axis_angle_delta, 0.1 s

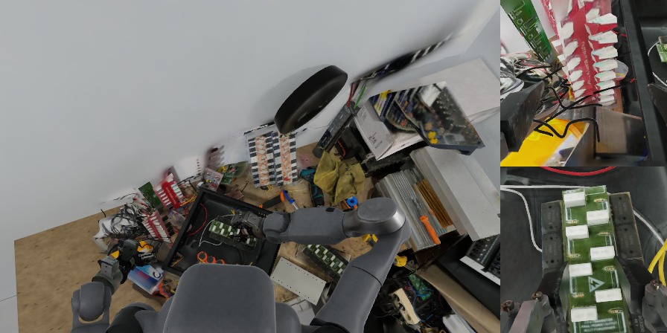R 396 50 56, 15 56 -82, 97 -26 0, 43. L 301 333 188, 78 -21 -59, -27 -96 -2, 88. Camera 0 -32 1351, 48 2 -88, 8 -100 2

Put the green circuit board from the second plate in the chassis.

right position: 0.0 0.1 -0.8; rotation: 0.02 -0.16 0.99 0.2; gripper: 0.0
